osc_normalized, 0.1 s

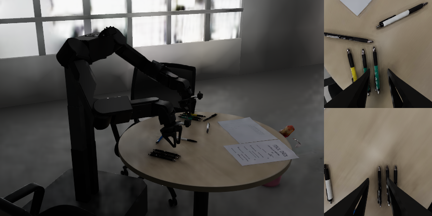R 526 -203 63, 33 -5 -94, -12 -99 1, 41. L 470 250 45, 33 -8 -94, -22 -98 1, 40. Camera 993 -1665 797, -32 88 -34, 94 34 0

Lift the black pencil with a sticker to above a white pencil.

[0.000, 0.000, 0.000, 0.000, 0.000, 0.000, 0.16, 0.012, 0.006, 0.015, 0.007, 0.011, -0.109, 0.16]
